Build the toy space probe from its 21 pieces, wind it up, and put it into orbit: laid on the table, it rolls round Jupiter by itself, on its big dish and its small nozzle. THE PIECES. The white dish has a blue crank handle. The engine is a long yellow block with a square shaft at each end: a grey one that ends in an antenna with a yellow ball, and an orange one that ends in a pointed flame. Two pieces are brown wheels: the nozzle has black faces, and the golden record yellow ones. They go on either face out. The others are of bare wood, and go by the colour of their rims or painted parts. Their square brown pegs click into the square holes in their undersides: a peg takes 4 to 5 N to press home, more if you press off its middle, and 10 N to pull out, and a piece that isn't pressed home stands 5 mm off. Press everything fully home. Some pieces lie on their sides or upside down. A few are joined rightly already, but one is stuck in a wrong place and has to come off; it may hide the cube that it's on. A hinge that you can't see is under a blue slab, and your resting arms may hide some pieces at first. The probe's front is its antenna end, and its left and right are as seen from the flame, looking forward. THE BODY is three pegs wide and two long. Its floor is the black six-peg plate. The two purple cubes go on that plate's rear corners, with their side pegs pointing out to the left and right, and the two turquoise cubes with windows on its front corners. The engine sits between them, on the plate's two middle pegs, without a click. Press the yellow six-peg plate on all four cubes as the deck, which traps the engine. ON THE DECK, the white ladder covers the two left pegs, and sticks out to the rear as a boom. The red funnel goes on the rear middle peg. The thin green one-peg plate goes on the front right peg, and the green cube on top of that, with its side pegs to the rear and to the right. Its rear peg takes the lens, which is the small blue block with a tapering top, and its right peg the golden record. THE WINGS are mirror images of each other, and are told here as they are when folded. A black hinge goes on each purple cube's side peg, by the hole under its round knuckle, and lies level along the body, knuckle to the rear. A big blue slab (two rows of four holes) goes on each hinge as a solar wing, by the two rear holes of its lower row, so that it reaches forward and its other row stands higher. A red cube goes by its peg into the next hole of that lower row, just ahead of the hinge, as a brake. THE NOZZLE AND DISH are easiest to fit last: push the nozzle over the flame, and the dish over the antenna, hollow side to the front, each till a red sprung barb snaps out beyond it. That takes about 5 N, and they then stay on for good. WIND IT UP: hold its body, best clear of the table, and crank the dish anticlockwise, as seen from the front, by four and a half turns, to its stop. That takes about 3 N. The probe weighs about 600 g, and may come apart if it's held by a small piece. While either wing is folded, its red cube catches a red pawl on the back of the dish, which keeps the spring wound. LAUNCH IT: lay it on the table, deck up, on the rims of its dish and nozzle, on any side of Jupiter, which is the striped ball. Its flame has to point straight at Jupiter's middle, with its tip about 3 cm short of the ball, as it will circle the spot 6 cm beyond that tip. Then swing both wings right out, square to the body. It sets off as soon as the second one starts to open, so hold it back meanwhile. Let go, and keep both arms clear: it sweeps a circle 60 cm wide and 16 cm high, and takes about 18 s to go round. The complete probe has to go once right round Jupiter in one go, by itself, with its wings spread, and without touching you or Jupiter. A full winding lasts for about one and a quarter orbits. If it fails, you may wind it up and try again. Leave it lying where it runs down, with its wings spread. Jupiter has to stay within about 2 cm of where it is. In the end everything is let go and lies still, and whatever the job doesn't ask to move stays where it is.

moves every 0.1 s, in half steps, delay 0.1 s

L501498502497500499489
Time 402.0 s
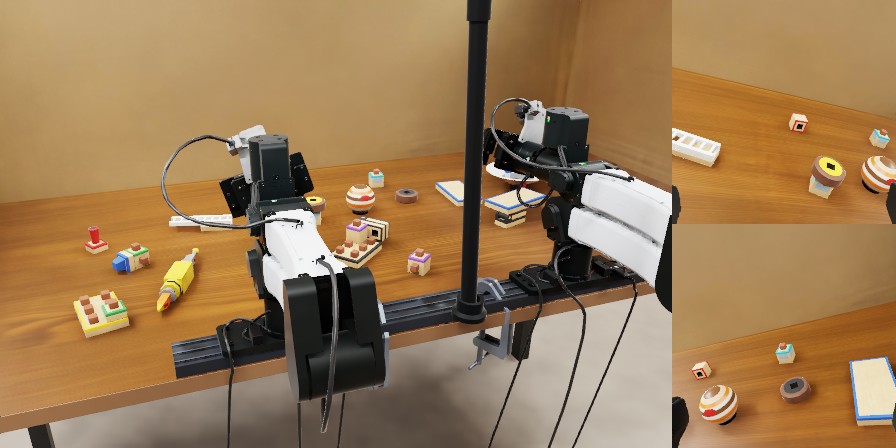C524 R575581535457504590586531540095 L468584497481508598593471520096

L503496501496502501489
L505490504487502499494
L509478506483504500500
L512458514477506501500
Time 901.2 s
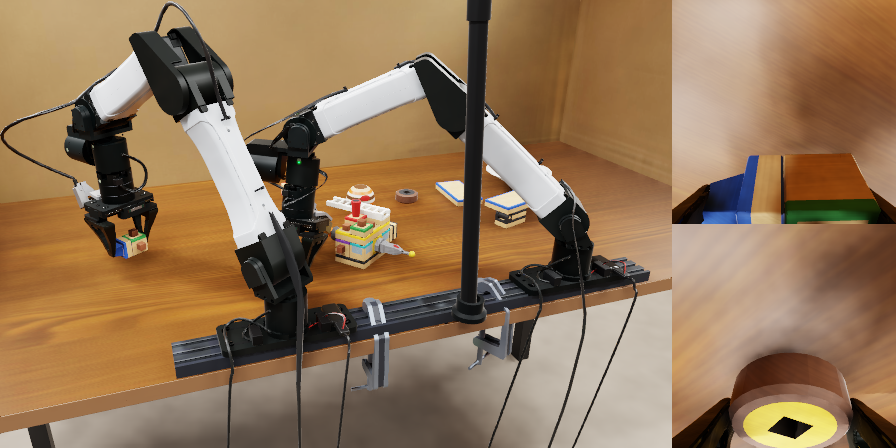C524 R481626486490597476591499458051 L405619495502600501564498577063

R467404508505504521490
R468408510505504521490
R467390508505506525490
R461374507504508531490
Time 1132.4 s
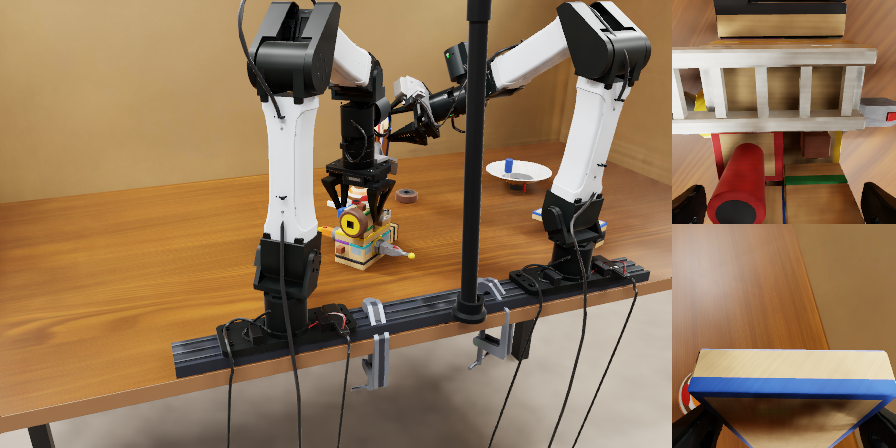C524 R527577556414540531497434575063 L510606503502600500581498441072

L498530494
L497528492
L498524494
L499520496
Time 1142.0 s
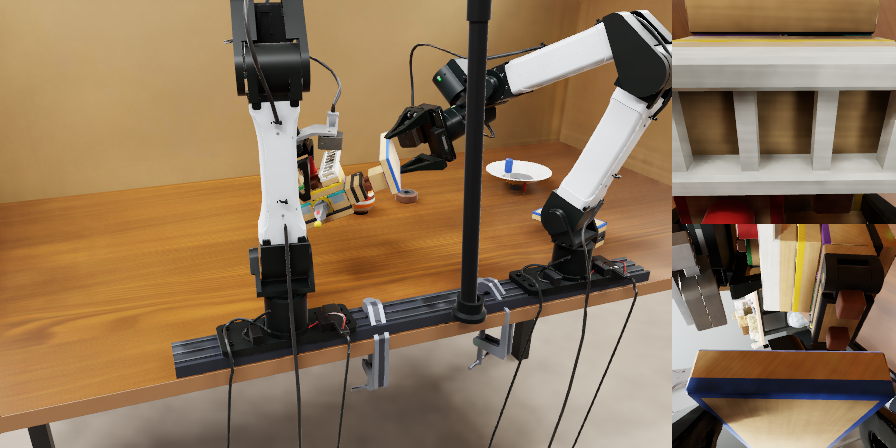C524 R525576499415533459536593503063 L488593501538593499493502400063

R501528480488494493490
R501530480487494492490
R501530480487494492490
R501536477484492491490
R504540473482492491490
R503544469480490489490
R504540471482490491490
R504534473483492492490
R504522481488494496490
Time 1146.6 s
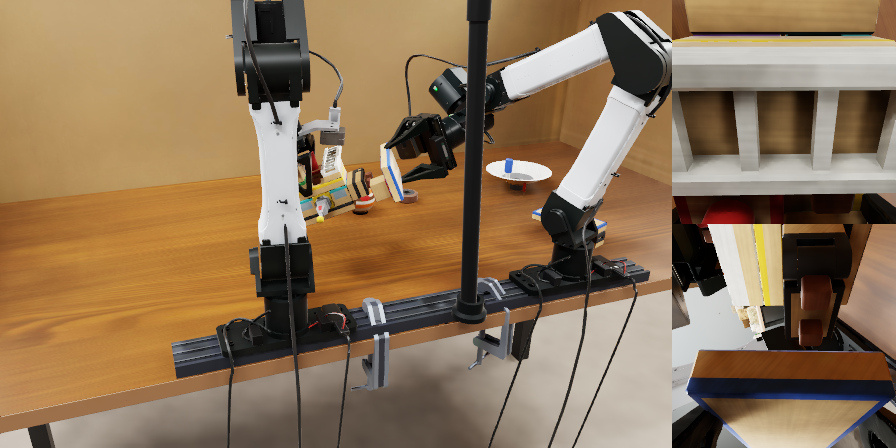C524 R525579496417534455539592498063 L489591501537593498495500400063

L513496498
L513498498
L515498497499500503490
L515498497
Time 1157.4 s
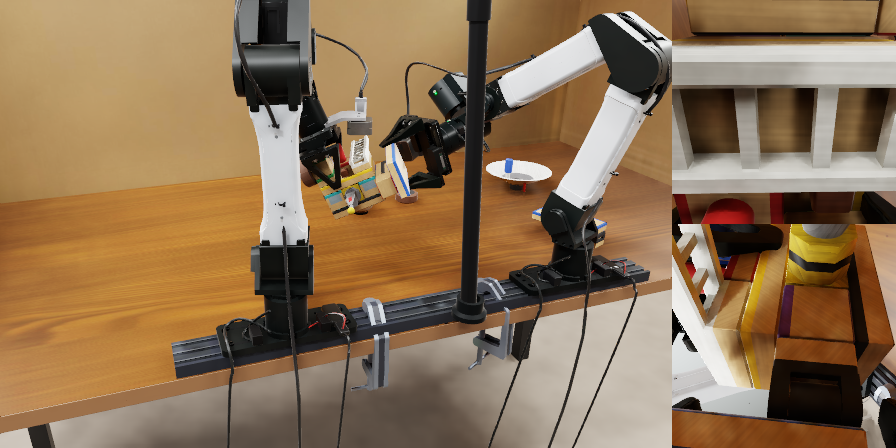C524 R523581498416531456534594500083 L502587498542591496493499400063

R504498492494496499500 L468512507500496514490
R504498492 L470510506500496514490
R503498493 L471510507500496514490
R503498493494498499500 L471510507500496514490
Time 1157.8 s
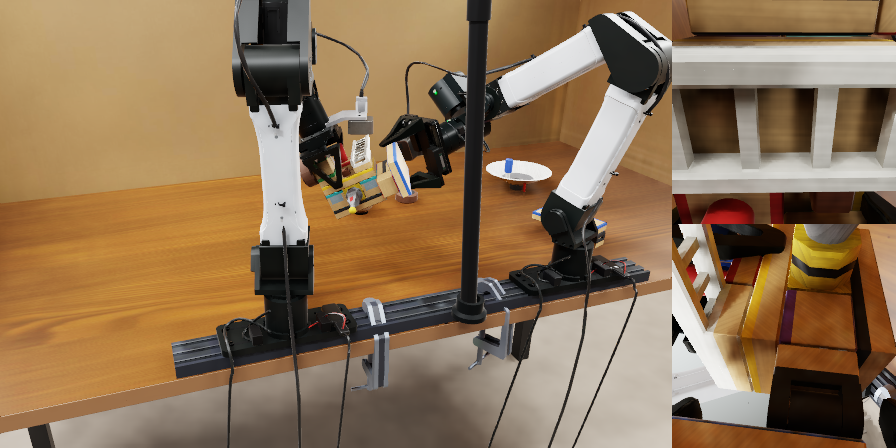C524 R523581498416531456534594501083 L502587498543590496492499400063

R503498493494498499500 L470510506500496514490
R504498492494498499500 L470510506500496514490
R504498492494496499500 L471510507500496514490
R504498492493496500500 L471510507500496514490
R504498492494496499500 L471510507500496514490
R504498492494498499500 L471510507500496514490
R503498493494498499500 L471510507500496514490
R504498492494498499500 L473510506500496514490
R504498492493498500500 L475510505500496514490
R503496491493496500500 L477508506501496512490
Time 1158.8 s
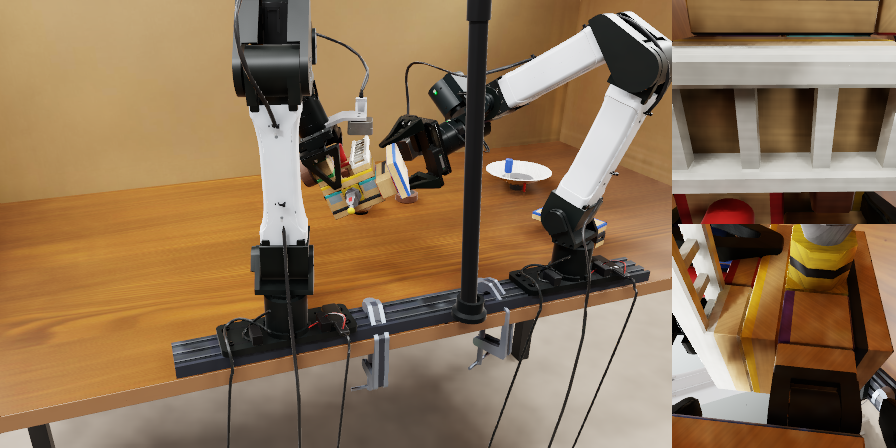C524 R523581498415531457534594501083 L501587498541591496492499400063

R505494487491494501500 L479508505500496510490
R505494487490494500500 L479508505500498510490
R505494487491494501500 L479508505500498510490
R505494487489494502500 L480508506500498510490
R505494487489494502500 L480508506500498510490
R505494487490494500500 L480508506500498510490
R507494486488494501500 L482508505500498510490
R507494486488494501500 L482508505500498510490
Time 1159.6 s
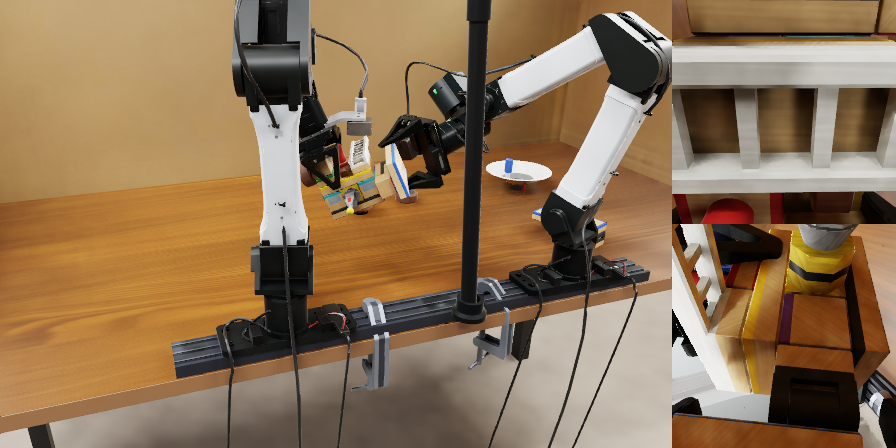C524 R523582499415532458534594502083 L501587498541591496493499400063

R505494487489494502500 L483506504501498509490
R505494487489494502500 L485506506500498507490
R507494486488494501500 L486506505500498507490
R507494486488494501500 L486506505500498507490
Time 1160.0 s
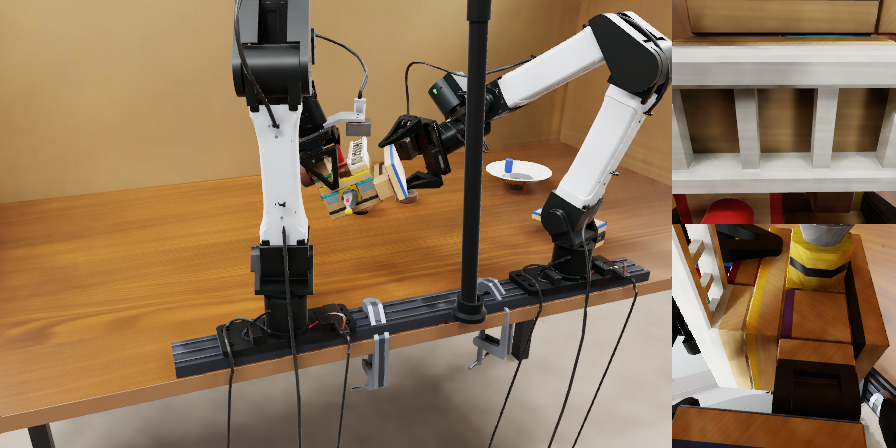C524 R523582499415532458534594502083 L500587498540592496493499400063

R507494486488494501500 L486506505500498507490
R507494486488494501500 L486506505500498507490
R507494486488494501500 L488506503500498507490
R507494486488494501500 L488506503500498507490
R507494486488494501500 L491506504500498507490
R505494487491494501500 L491504504
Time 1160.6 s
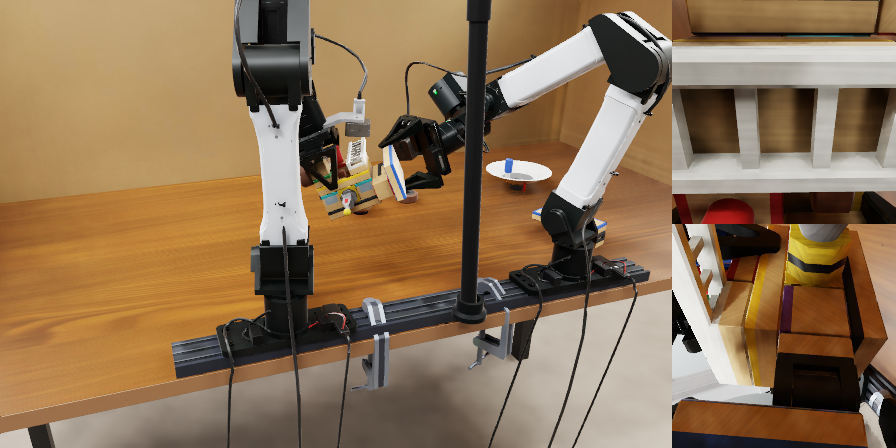C524 R523582499415532458535594502083 L500588498539592497493499400063

R504492488492494503500 L491504504
R502494492494496502500 L492504503
R503494493 L493504504
R501496494 L493504504
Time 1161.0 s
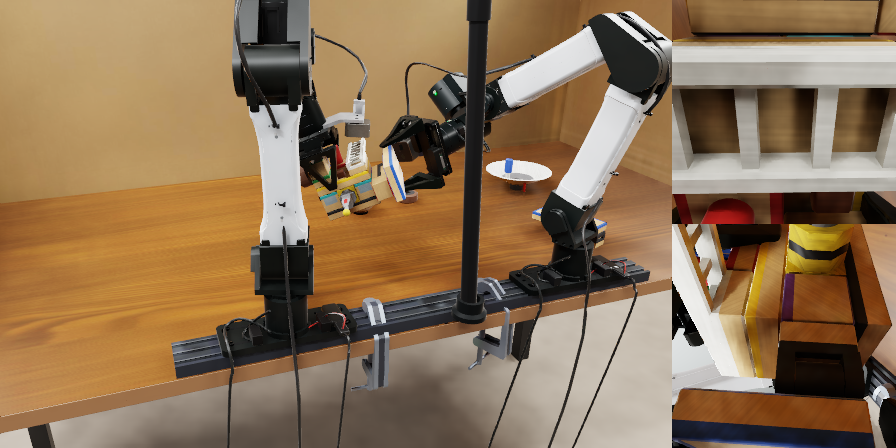C524 R524581498416531456535594500083 L500588498539592497493499400063

R501496494 L493504504
R501496494 L493504504
R501496494 L493504504
R501496494 L494504502
R502496496 L496502501
hold
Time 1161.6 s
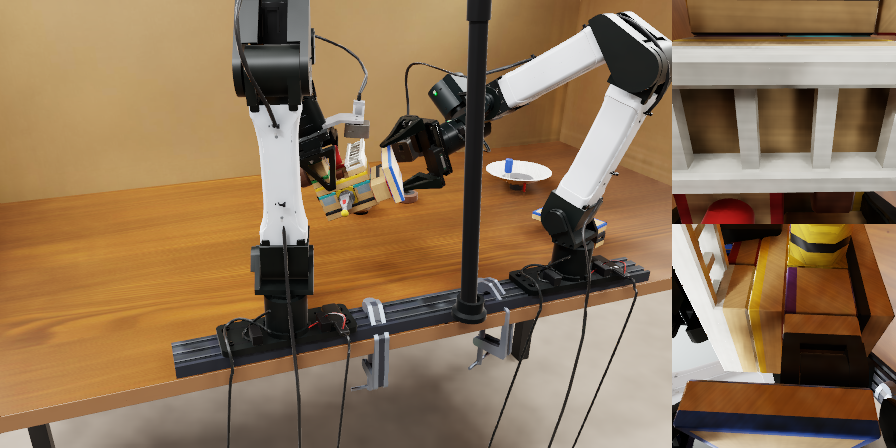C524 R524581497416530455534594499083 L499588498537593497493499400063

hold
hold
hold
hold
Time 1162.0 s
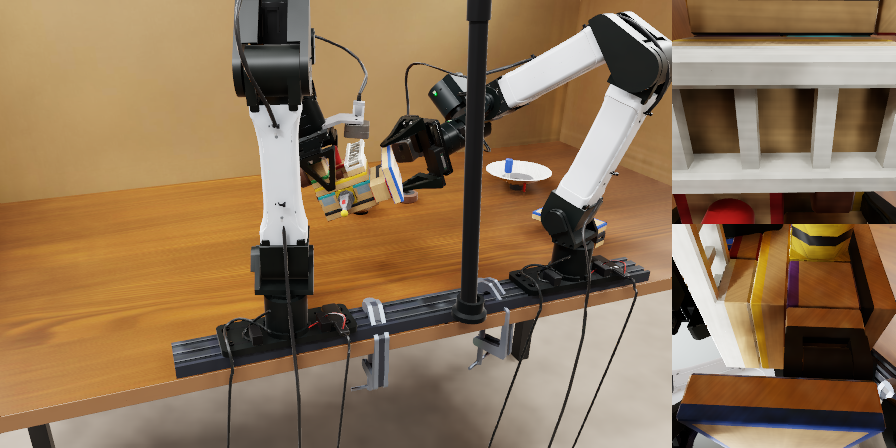C524 R524581497416530454534594499083 L499588498537593497493499400063

hold
R502498503
R506498505
R512494511
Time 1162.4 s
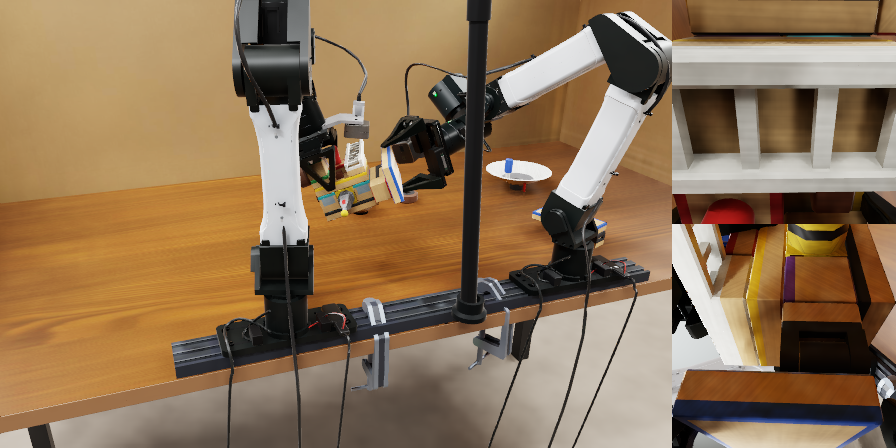C524 R524581496417530453535593497083 L499588498537593497494499400063

R521488520507500503500
R522480526510500508500
R520480530514500510500
R516482528517500510500
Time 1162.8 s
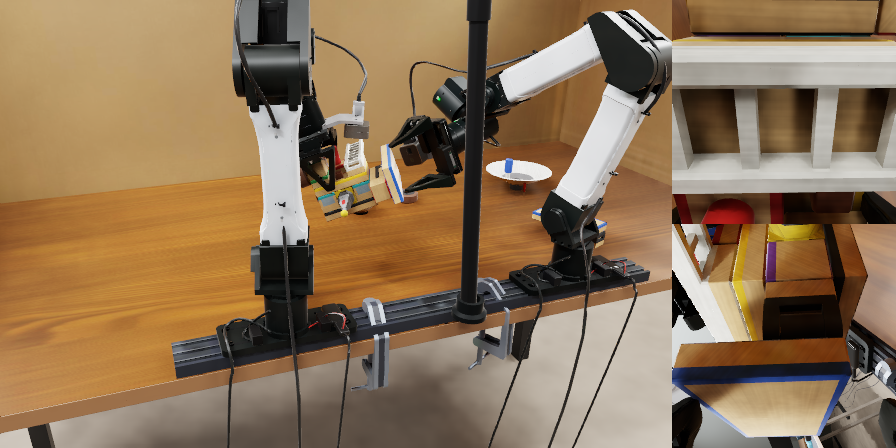C524 R529581497418531452539592492083 L499588498536593497494499400063

R510480522518498512500
R508478519516498513500
R510480518514498510500
R511480519511498509500
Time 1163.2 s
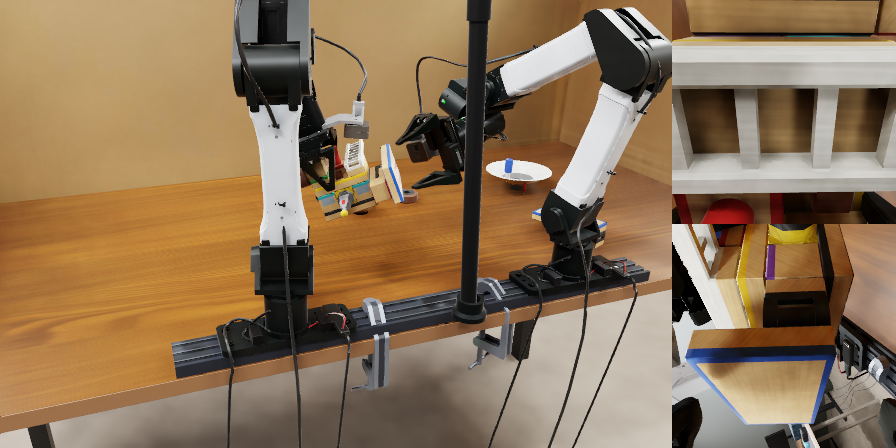C524 R531580499417531453538592494083 L499588498536593497494499400063

R506480520514498510500
R502482518515498512500
R503482515514500510500
R502484513511500509500
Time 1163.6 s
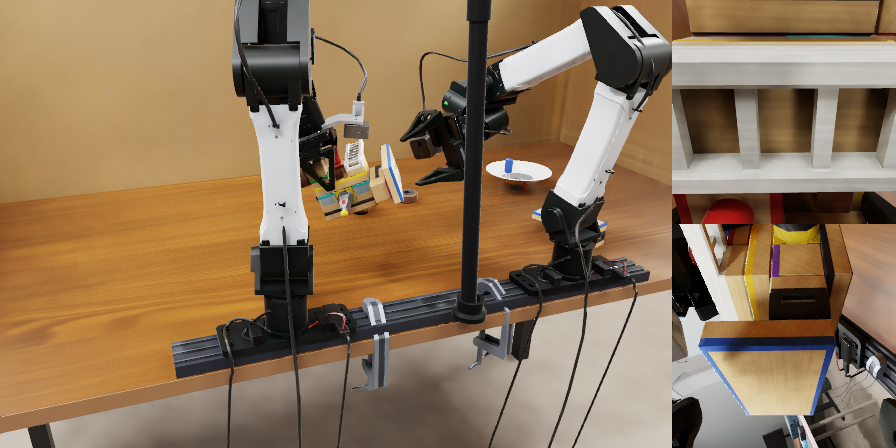C524 R533579500417531453537593495083 L499588499536593497494499400063

R499486513510500508500
R498486511507500507500
R498486511506500505500
R498488511506500505500
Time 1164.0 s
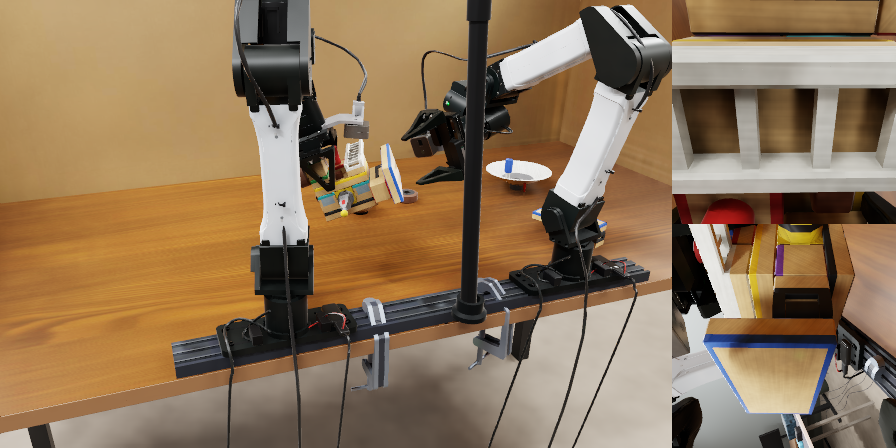C524 R533579501417530453536593497083 L499588499536593497494499400063

R496488512507500507500
R498488511506502505500
R497488509506502505500
R497488509506502505500
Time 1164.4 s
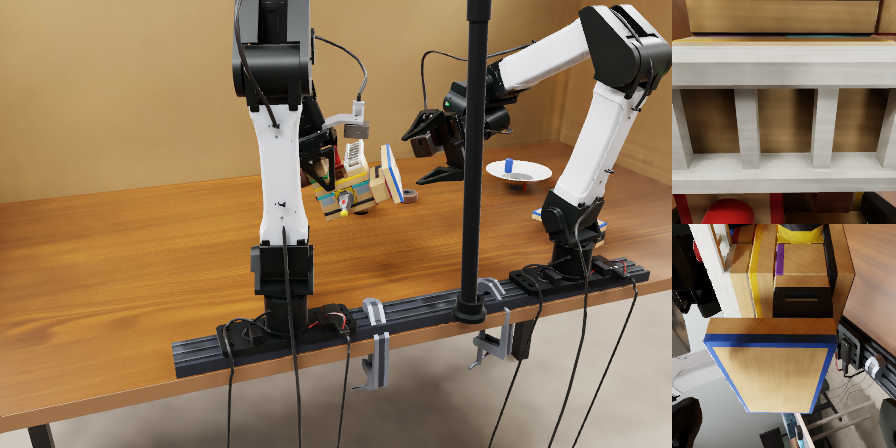C524 R533579501417530453536593497083 L499588499536593497494499400063

R498488508505502504500
R500488507
R498488508505502504500
R498488508505502504500
R500488507505502504500
R498488508505502504500
R498488508505502504500
R498488508505502504500
R500488507505502504500
R500486507508502504500
R500484507511500505500
R501478512519500506500
R503474515526500506500
